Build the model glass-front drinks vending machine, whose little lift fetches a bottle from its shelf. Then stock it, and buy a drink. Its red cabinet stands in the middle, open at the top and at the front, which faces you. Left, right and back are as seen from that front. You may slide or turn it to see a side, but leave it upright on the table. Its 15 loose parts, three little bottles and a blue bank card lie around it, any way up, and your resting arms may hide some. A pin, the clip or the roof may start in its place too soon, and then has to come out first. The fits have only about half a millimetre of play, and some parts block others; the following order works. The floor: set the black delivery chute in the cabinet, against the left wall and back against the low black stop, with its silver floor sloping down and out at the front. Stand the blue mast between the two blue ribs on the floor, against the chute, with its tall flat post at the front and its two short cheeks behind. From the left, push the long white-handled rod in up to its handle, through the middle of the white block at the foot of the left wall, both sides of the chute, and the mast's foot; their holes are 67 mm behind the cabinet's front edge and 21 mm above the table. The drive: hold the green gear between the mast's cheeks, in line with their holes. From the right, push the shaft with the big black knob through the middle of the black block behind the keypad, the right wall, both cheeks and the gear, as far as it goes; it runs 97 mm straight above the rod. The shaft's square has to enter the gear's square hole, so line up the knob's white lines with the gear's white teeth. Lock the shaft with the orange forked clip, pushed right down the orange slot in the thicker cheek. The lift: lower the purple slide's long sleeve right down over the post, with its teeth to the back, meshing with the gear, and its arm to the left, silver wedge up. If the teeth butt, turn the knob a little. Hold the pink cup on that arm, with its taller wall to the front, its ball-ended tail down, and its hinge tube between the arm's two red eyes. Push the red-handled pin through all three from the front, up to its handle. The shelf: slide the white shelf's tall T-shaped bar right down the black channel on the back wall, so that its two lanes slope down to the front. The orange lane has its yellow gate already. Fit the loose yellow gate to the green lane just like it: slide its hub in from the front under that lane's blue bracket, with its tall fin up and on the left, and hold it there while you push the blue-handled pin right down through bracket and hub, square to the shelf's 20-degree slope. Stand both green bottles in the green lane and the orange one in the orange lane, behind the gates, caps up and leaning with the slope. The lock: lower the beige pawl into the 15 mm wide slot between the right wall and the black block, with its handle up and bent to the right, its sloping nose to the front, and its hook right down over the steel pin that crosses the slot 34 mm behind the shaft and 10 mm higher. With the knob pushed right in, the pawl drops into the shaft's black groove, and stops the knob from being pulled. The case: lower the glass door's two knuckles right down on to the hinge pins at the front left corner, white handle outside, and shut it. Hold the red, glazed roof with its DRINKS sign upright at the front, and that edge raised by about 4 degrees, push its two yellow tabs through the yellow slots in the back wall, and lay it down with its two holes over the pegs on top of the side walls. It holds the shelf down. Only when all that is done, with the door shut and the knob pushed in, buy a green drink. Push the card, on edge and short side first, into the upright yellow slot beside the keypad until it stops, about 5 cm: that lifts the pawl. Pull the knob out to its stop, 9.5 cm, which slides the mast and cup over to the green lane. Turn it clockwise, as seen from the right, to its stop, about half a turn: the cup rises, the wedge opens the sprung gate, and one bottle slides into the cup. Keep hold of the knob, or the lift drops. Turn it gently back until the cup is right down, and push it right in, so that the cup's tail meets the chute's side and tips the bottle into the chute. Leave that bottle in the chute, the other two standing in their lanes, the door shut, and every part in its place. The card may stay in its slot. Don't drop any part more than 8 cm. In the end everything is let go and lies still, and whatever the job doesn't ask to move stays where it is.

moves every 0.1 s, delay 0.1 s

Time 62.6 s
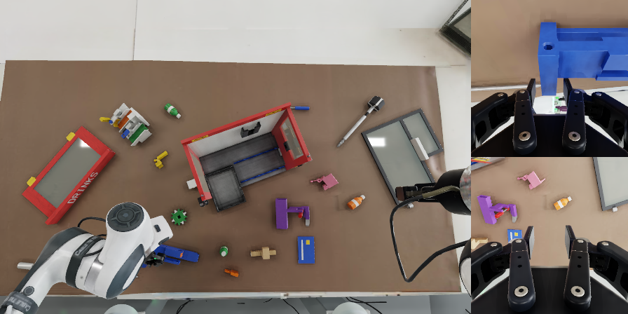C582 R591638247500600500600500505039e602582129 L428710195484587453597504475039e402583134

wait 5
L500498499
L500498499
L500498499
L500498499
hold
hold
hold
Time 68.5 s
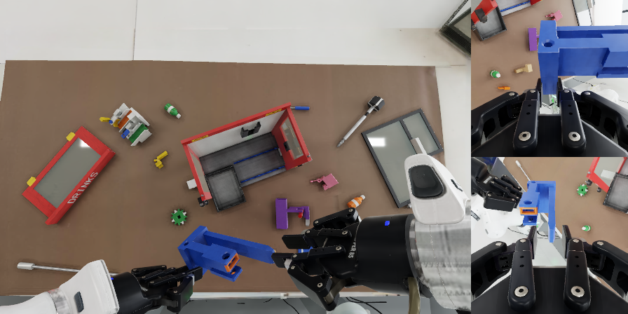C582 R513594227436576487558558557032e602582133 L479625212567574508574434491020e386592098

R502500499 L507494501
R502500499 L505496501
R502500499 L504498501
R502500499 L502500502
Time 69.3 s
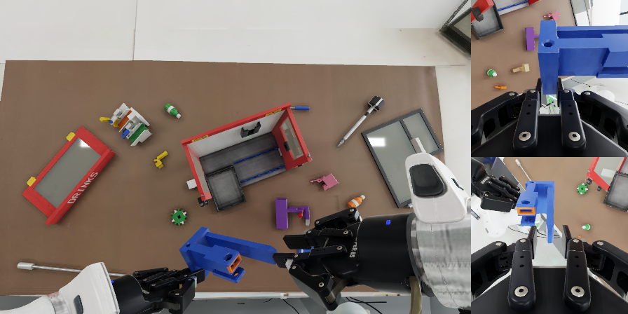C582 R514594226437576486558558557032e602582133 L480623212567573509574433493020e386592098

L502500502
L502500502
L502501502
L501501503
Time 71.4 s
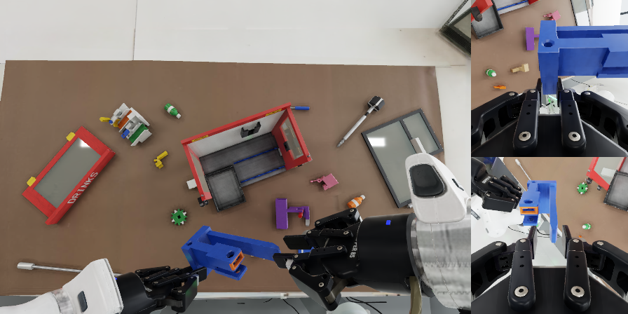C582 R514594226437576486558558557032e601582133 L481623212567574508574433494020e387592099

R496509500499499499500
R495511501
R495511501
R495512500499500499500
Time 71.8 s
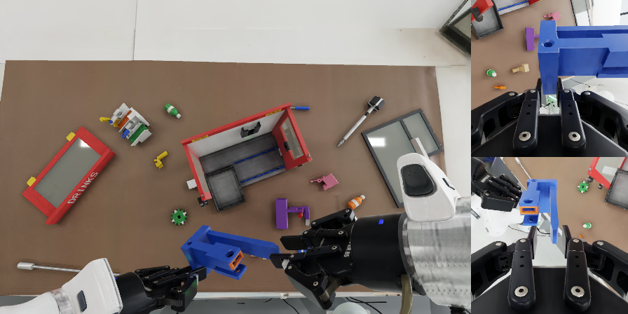C582 R513595226437577485558559556032e601582134 L481623213567574508574433494020e387592099

R494512500
R495511500
R495512500
R494512500
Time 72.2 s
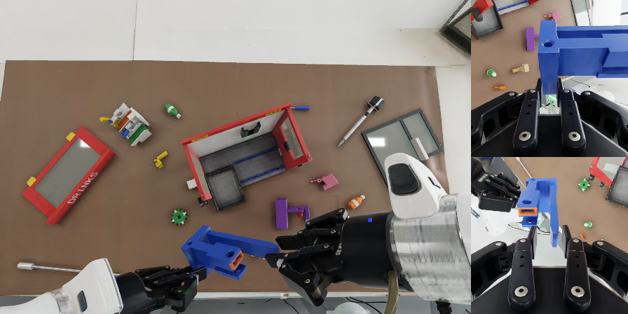C582 R511597226438577483558559556032e601582135 L481623213567574508574433494020e387592099

R494512501
R493512501
R492512501
R493511501
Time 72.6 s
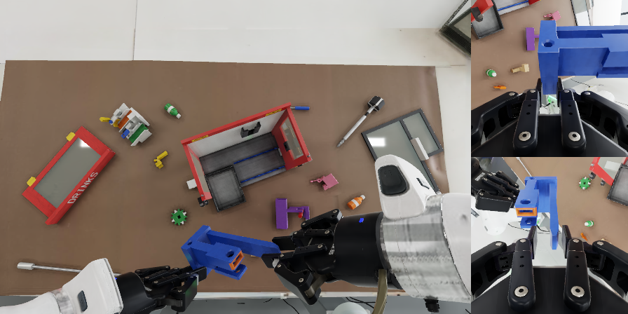C582 R510599225439577483558559556032e600582134 L481623213567574508574433494020e387592099

R494509501
R496508501
R497506502
R497505502
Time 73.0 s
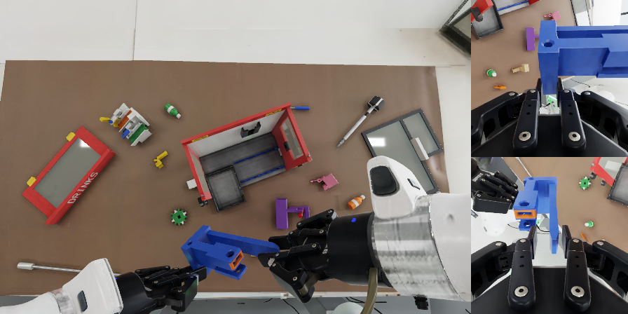C582 R509600225439577482558559556032e600582134 L481623213567574508574433494020e387592099

R497505501
R498505501
R498505501
R498505501
R498505501
R498505501
R498505500
R499503498
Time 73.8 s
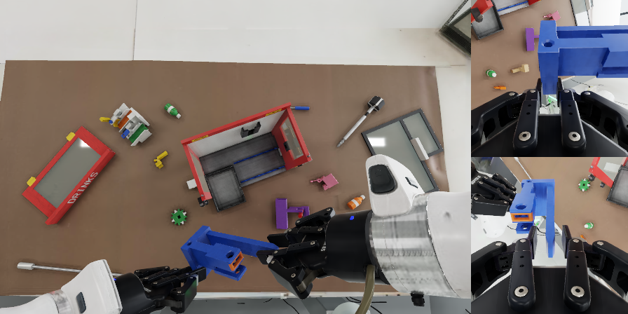C582 R509601226438577483559559555032e600582134 L481623213567574509574433493020e387592099

R501501497
R502500497
R502499498
R502500498
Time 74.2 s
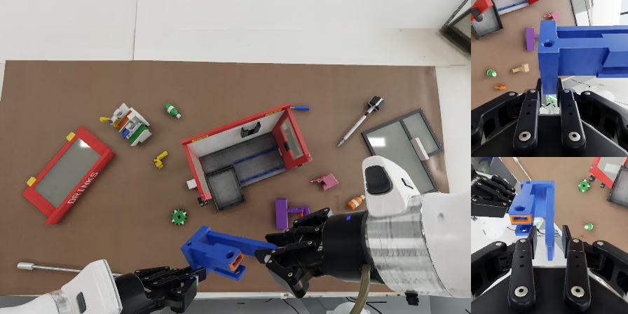C582 R508601226438577484559559555032e600582134 L481623212567574508574433493020e387592099

hold
hold
hold
hold
R501500499500499500468
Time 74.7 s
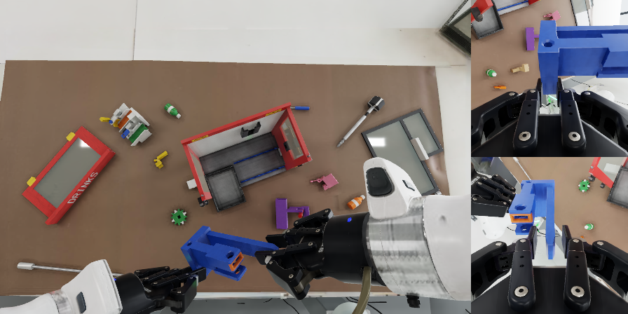C582 R508602225438577484559559555032e601582133 L481623212567574508574433493020e387592099

R501500500500499500468
R501500500500499500469
R502500500500499500485
R501500500500499500489
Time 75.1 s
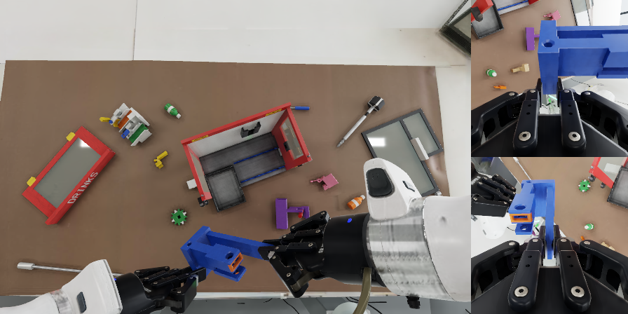C582 R508601225438577484559559555011e601582133 L481623212567574508574433493020e387592098

R501500500500499500489
R501500500500499500489
hold
hold
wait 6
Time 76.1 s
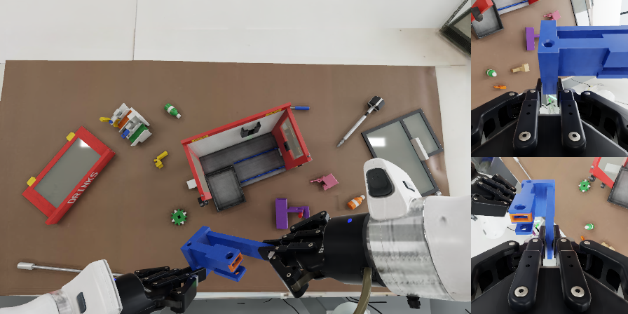C582 R508601225438577484559559555011e601582133 L481623212567574508574433493020e387592098

L500500500500499500519
L500500501500499500519
L500500501500499500519
L500500501500499501510
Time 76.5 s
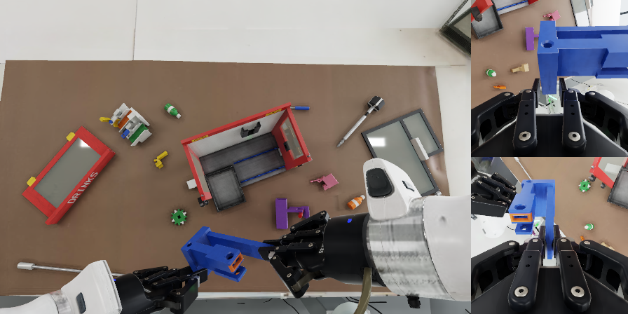C582 R509602225438577483558559556011e601582133 L481623212567573508574433493039e387592098

R500498501 L500502501
R499497501 L500503502
R499497501 L500504502
R499497501 L500504502
R499497501 L500504502
R499497501 L500504502
R499497501 L500504502
R499497501 L500504502
R499497501 L500504502
R499498501 L492495501
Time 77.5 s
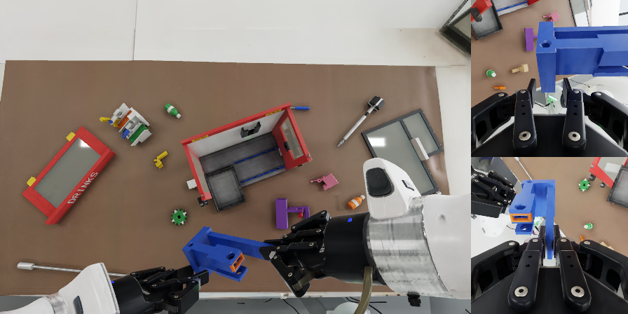C582 R509602225438577483558559556011e601582133 L481622212567573509574433493038e387592098

L484485499
L477476498
L471469495
L476474495
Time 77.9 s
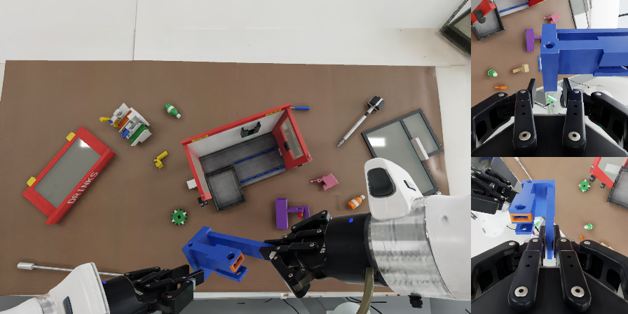C582 R509601225438577484558559556011e601582133 L477619212568573509574433493038e387593097

L483483496
L491492497
L494497498
L495497498
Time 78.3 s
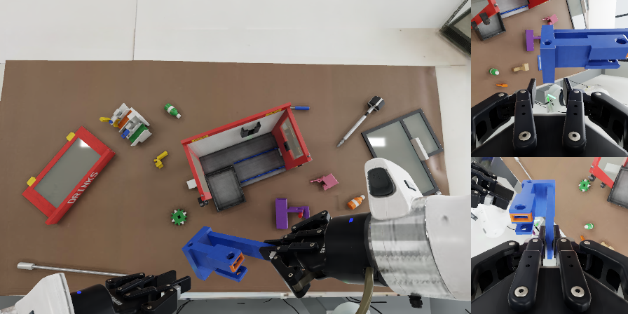C582 R509601225438577484558559556011e601582133 L474615212568573510573432493038e386593096

L495497498
L495497499
L495497499
L495497499
L495497499
L495497499
L495497499
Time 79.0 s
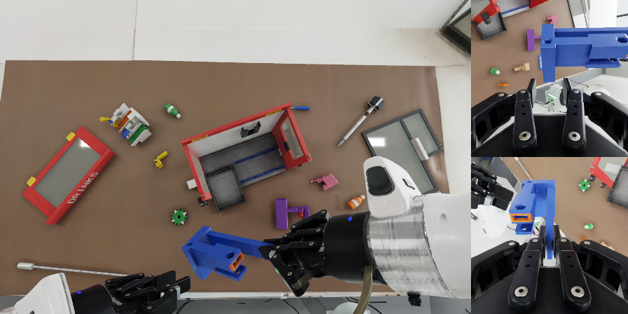C582 R508602225438577483558559556011e601582134 L474615211567574510574433493038e386593096

L497497500
hold
hold
hold
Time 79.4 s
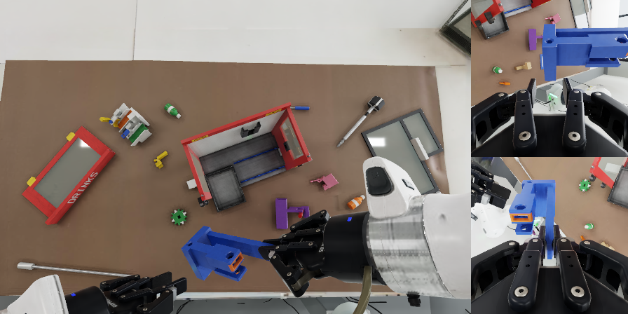C582 R508602225438577483558559556011e601582134 L473614211567574509575434494038e386593096

hold
R502504504496507497490 L489504504499501503500
R504509508492513495490 L477508509499500506500
R506517515488520491490 L461513516498499510500
R507523520485525488490 L450516521497499513500
R508531525482531486490 L440520527496499516500
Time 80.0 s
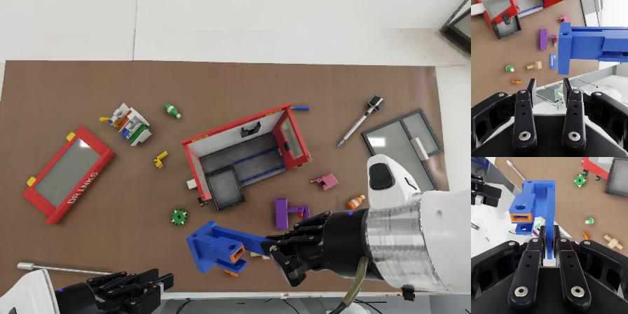C582 R510605228441579485571560537011e600582135 L462618213559580509581441496038e386593097

R507535528480535485490 L434522531496499518500
R507541531480538484490 L431523534496500519500
R507544533481539484490 L431524535496501520500
R507550534482540484490 L430524535496501520500
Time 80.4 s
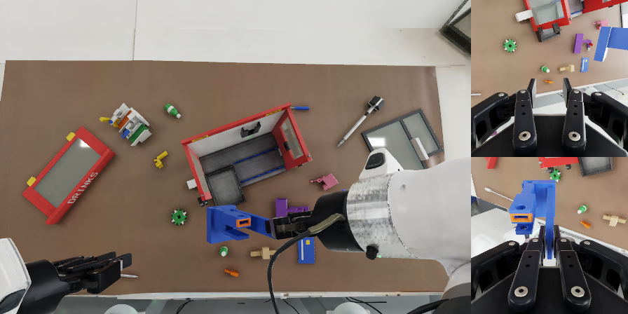C582 R513615234449585486586551500011e598582139 L443624220544590508590456502038e388591100

R507554533483541484490 L430524535496502519500
R508560533484542484490 L430524534496502519500
R509566531484542484490 L430524534496502519500
R509568528487539486490 L434523532496502518500
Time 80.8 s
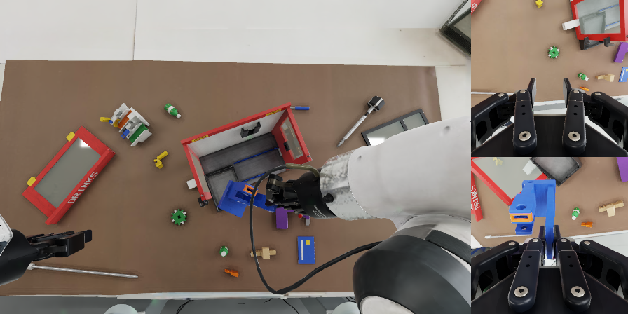C582 R515630244459591488583531453011e595583145 L419631229523597505597477506038e392588108

R509567525488537487490 L439521530496503517500
R508560521491531489490 L449518526496503514500
R508553516494527490490 L456516523496503512500
R507545513496522492490 L473510517497504508500
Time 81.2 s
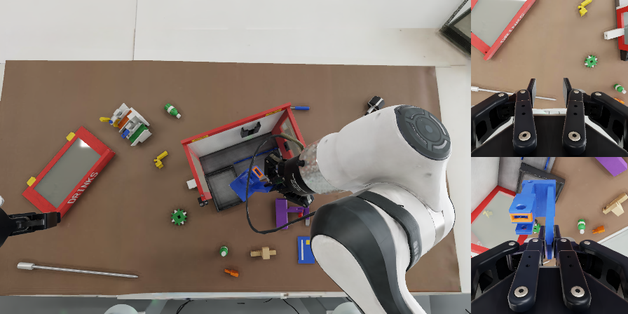C582 R518649252467594488561512422011e592584152 L400637236505600502599495509038e394585115

R506541511497519493490 L487506512498504504500
R506539510498517493490 L497502508499505501500
R506539510498516493490 L500501506500505500500
R502538510499513494490 L500501504500505500500
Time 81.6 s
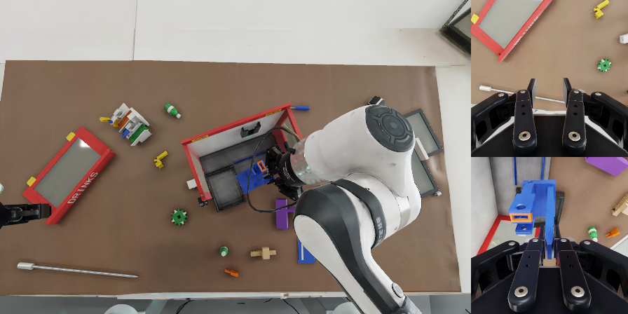C582 R520662257472595489542502409011e591586157 L395639238500600500600500510038e395584119

R499537510500510495490 L501502504500505500500
R495533510501505497490 L501502504500505500500
R493530510502502498490 L501502504500505500500
R492527509 L501502504500505500500
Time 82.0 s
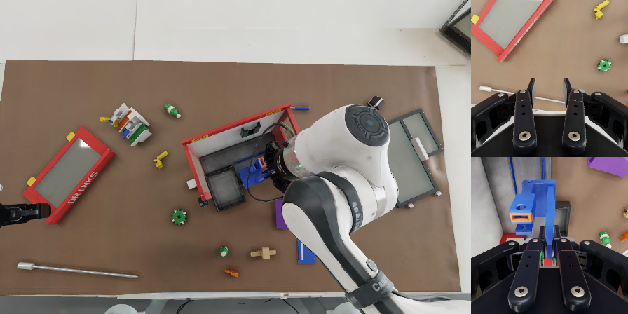C582 R519670260473596489534498406011e589587161 L395639238500600500600500510038e395584119

R491524509502500498490 L501502504500505500500
R491522509503499498490 L501502504500504500500
R490521509503499498490 L501502504
R491514507503499498490 L501502504
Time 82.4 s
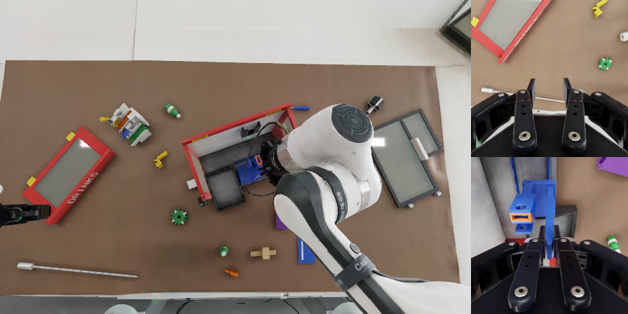C582 R517678263474596489533498405011e588589165 L395639238500600500600500506038e395584120

R493509505503499498490 L501501503
R495504503503498499490 L502500503
R496502502503498499490 L501500502
R497501501503498499490 L501499502
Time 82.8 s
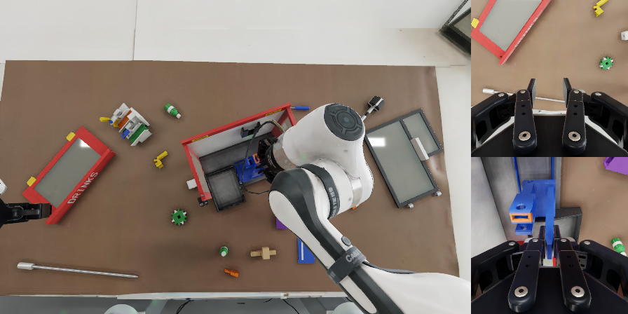C582 R516680264474596489532498405011e587590167 L395640239499600499600501505038e395584120

R497502501503498499490
R497502500503498499490
R497502500502498498490
R497502500502498498490
R497502500502498498490
R497503500502498498490
R498503499502498498490
R497503499
R498502500
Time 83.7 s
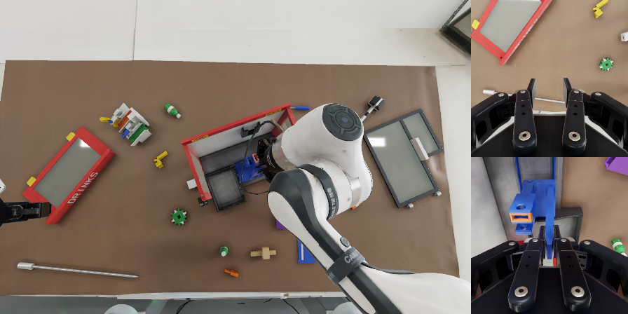C582 R516680264474596489533498406011e587590167 L395639240499600500600501505038e395584120

R499502500 L502500499
R499502501 L502500499
R499502501 L502500499
R499502501 L502500499
R499502501 L502500499
R499502500 L502500499
R498502500 L502500499
R498502501
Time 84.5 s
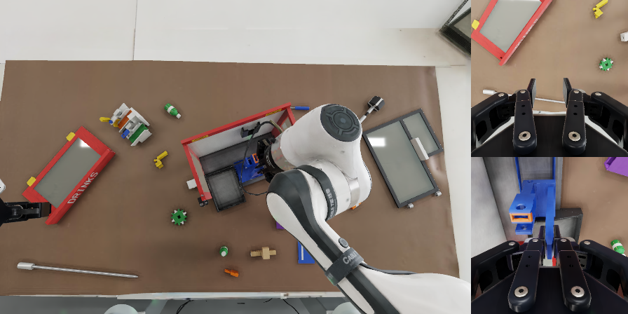C582 R516680264475596490534499406011e587590167 L395639240500600500600500505038e395584120

R499501501
hold
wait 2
R500504502502501500490
R500506502503501500490
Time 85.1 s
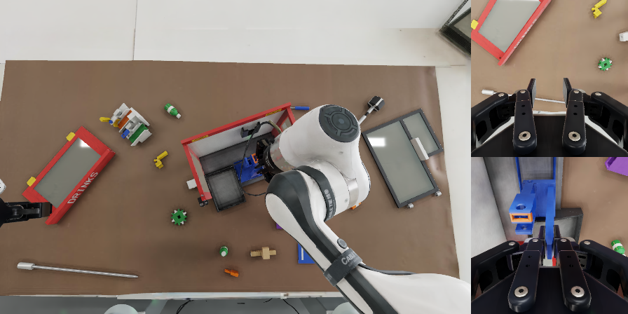C582 R515680264475596490534499406011e587590167 L395639240500600500600500505038e395584120

R501508501503501500490
R502509499
R503508497
R503507496
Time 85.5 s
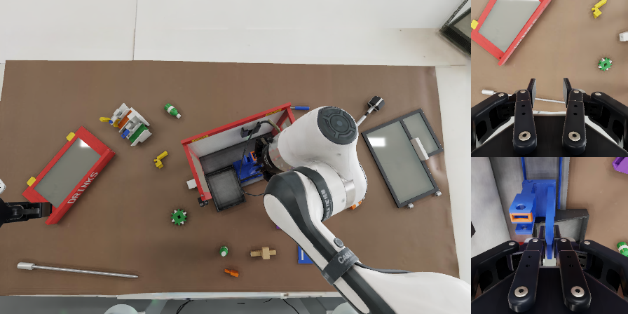C582 R514681266475596492533501406011e586590167 L395639240500600500600500505038e395584120

R504506496
R504505495
R504504495
R504503495
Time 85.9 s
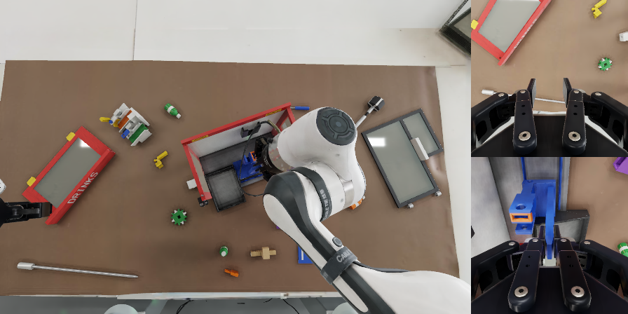C582 R514682266475596493533501406011e586590167 L395639240500600500600500505038e395584120

R504503495
R504503495
R504503495
R504503495
R504503496
R504503496
R503503497
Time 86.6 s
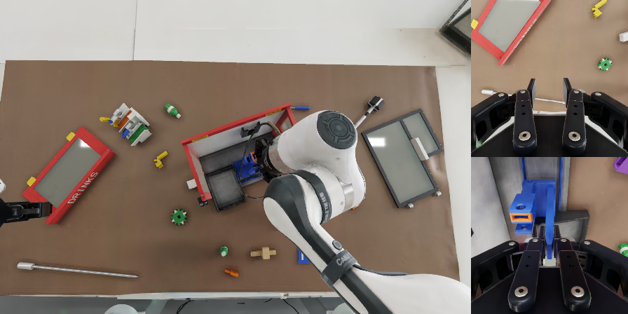C582 R515682265475597494533503406011e587590166 L395639240500600500600500506038e395584120

R503502497
R503502498
R503501498
R503502498
R503503498
R503503498
R503503498
R503503498
R503503498
R503503498
R503503498
R503503498
R502503498
R502503498
R501503499
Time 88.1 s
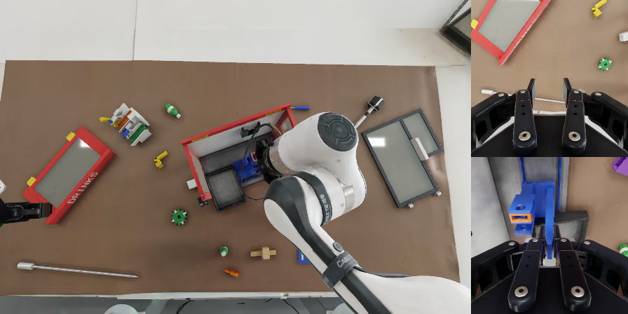C582 R515682265475597494533503406011e587590166 L395639239500600500600500505038e395584120

R501503499
R501503499
R501503499
R501503499
R501503499
R501503499
R501503499
R501503499
R501503499
R501503499
R501503499
R501506499
R501509499
R501511499
R501514499
R500517500
R500518500
R500521501
R500500500
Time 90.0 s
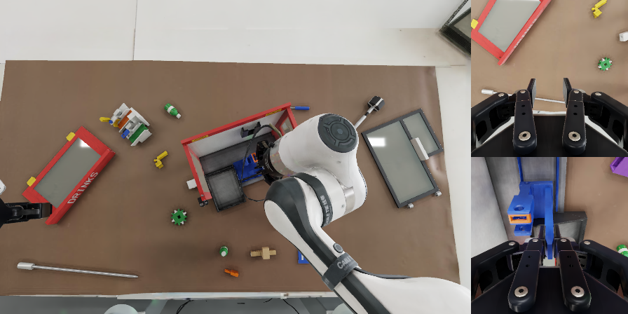C582 R515683264475597494533502406011e587589165 L395639239500600500600500505038e395584120

R500500500
hold
hold
R499499502
R499498503
R499498503
R499499503
R499499503
R499499503
R499499503
R499499503
R499499503
R499499503
R499499503
R499499503
R499500503
R499500503
R499500503
R499500503
R499500503
R499500503
R499500503
R499500503
R499500503
R499500503
R499503503
R499506503
R499506503
R499509503
R499512503
R499512503
R499515503
R499518503
R500500500
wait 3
R498502502
R496504504
R497503506
R497502508
R499500508
R501499508
R502498507
R503497506
R503497503
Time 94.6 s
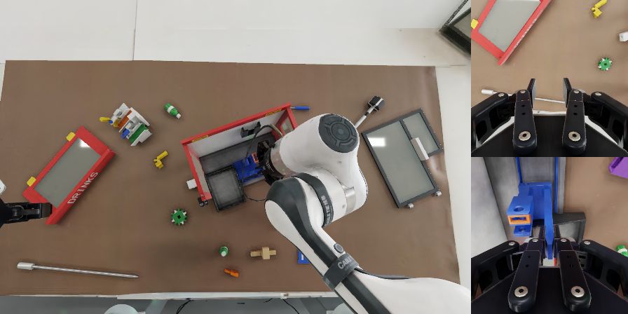C582 R516683264475597494532502405011e587589165 L395639239500600500600500506038e395584120

R502496501
R501495499
R499495496
R497495495
R495495495
R493495495
R491495496
R490495498
R489496500
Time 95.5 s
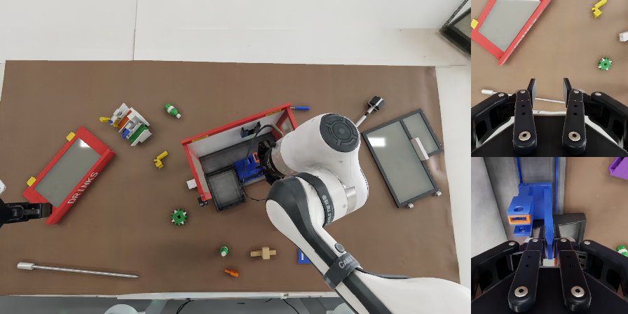C582 R516683264475597494532502405011e587589165 L395639239500600500600500506038e395584120

R490496503
R491498506
R493499508
R495499510
R497500510
R500500510
R502500508
R504499506
R504499503
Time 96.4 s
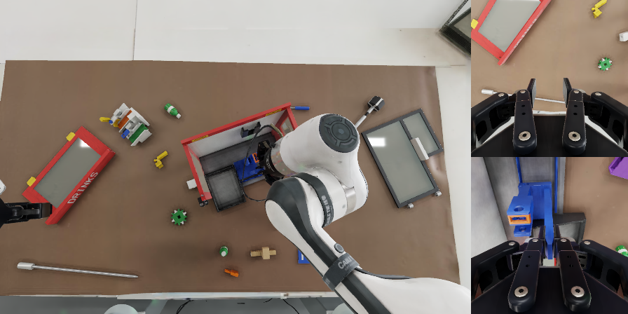C582 R516683264476597494532502405011e587589165 L395639239500600500600500506038e395584120

R504498500
R501498497
R500498495
R497498493
R494498492
R491498494
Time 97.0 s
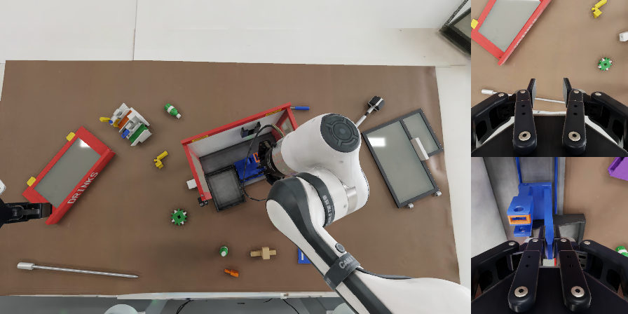C582 R517683264476597494532502405011e587589165 L395639239500600500600500506038e395584120

R488498495
R487497499
R486498502
R487498507
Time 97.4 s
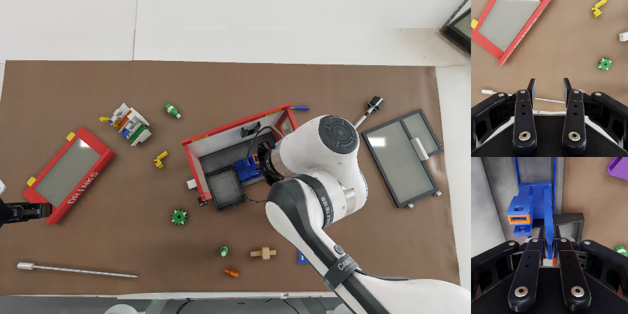C582 R516683263476597493533501406011e587589165 L395639239500600500600500506038e395584120

R489497512
R492496514
R494497517
R498497517
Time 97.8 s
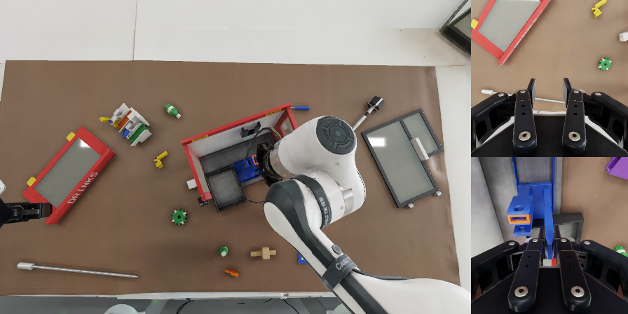C582 R516684263476597493533501406011e587589165 L395639239500600500600500506038e395584120

R500497516
R501497512
R501497509
R500497507
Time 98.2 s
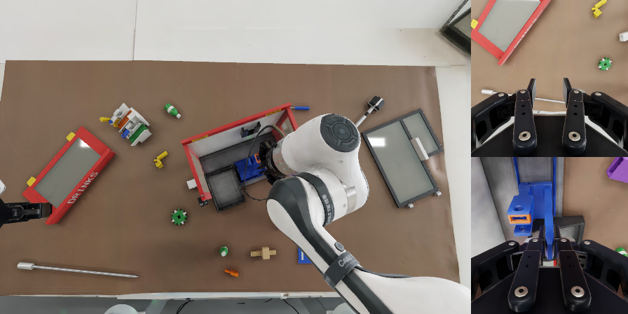C582 R518684264476597493532501405011e587589165 L395639239500600500600500506038e395584120

R497497504
R495496501
R494496500
R492495501
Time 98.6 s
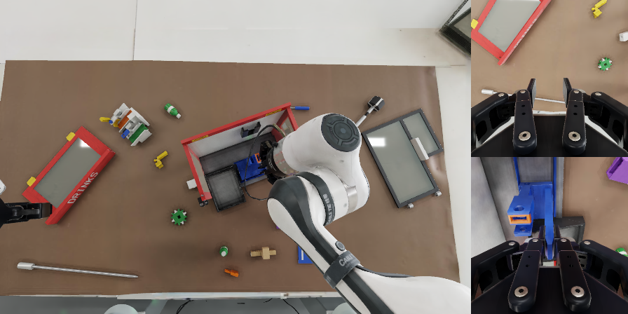C582 R518684264476597493532501405011e587589165 L395639239500600500600500506038e395584120

R489495501
R489495501
R490495501
R490495501
R490495502
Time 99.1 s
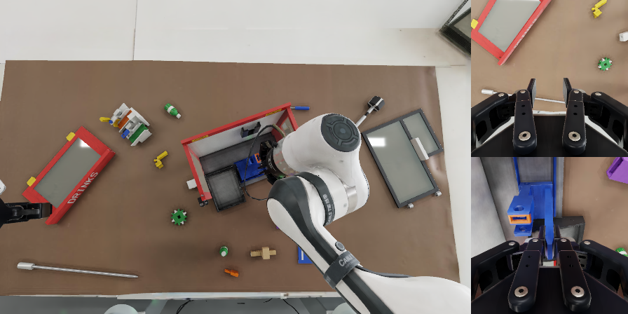C582 R518684264476597493532501405011e587589165 L395639239500600500600500506038e395584120

R500500500500500500490
hold
hold
hold
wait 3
